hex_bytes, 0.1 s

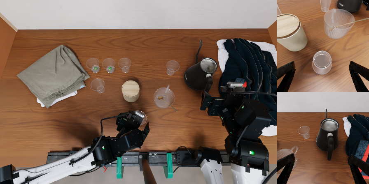R 302 549 188, 2 52 85, 100 1 -3, 95. L 0 673 110, 40 62 67, 86 -1 -50, 95. Camera 786, 0 94 33, 100 0 0

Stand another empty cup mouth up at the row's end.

7FA7FE80480080081000480080080080780280B016
